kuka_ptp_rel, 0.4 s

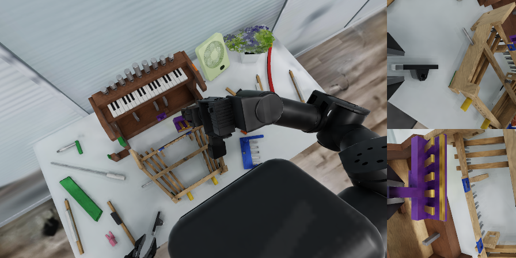R joints -20 -40 38 -128 72 -26 79, 407 -97 191, 58 16 -80, 9 96 26, 14. L joints 75 23 16 -136 -5 7 -34, 120 232 66, 48 -52 -71, -73 -68 0, 27. Camera 163 28 848, 26 -16 -95, -52 -85 0

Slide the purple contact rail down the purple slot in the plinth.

R: PTP_REL {A1 -9.06, A2 11.27, A3 8.47, A4 13.25, A5 2.78, A6 -4.33, A7 5.65}
R: GRIP(0.0)
L: GRIP(26.0)
